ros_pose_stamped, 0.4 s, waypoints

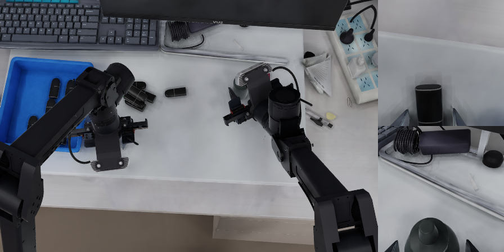R 481 -114 52, 73 49 -48, 55 -84 -1, 55. L 322 168 13, -20 -4 -98, -22 97 1, 37. Camera -1 -39 1110, 33 3 -94, 10 -99 0
right_pose: {position: {x: 0.4813, y: -0.1136, z: 0.0520}, orientation: {x: -0.825, y: -0.244, z: -0.488, w: 0.150}}
right_gripper: {position: 0.0552}
left_pose: {position: {x: 0.3218, y: 0.1682, z: 0.0129}, orientation: {x: 0.112, y: -0.988, z: 0.008, w: 0.104}}
left_gripper: {position: 0.0370}

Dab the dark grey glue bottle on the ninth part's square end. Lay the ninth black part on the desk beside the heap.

right_pose: {position: {x: 0.4870, y: -0.1114, z: 0.0537}, orientation: {x: -0.823, y: -0.244, z: -0.492, w: 0.148}}
right_gripper: {position: 0.0247}
left_pose: {position: {x: 0.3219, y: 0.1665, z: 0.0119}, orientation: {x: 0.112, y: -0.988, z: 0.013, w: 0.105}}
left_gripper: {position: 0.0084}
